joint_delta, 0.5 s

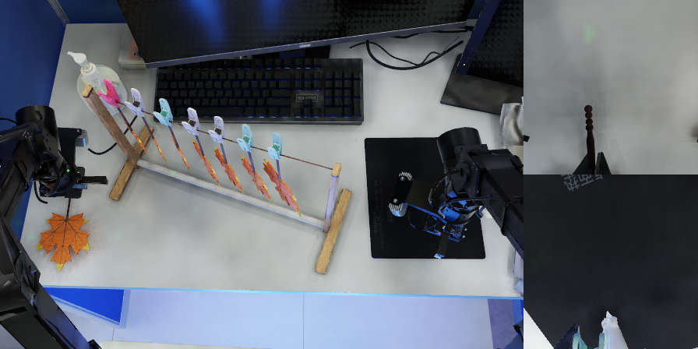R joints 7 98 64 -53 0 -65, 305 -269 47, 0 0 -100, 95 -32 0, 16. L joints 17 107 74 -47 -6 17, 350 429 39, 7 13 -99, 2 -99 -13, 2. Camera 7 -19 987, 38 8 -92, 5 -100 -6

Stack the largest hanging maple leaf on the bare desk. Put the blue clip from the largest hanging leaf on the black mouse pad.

R497510481521503499484 L497534511519480487498
